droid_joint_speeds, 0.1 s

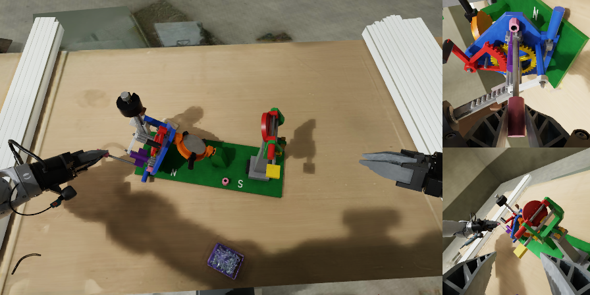R joints -11 36 10 -126 106 42 47, 278 -246 341, 47 81 -35, 53 -58 -62, 42. L joints -44 -27 100 -90 37 -14 58, 423 303 141, 55 -77 -33, 10 45 -89, 15. Camera 101 15 757, 46 -2 -89, -5 -100 0

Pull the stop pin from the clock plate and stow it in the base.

[0.00, 0.00, 0.00, 0.00, 0.00, 0.00, 0.00, 0.50, -0.04, 0.00, 0.04, 0.09, 0.02, -0.07, 0.07, 1.00]
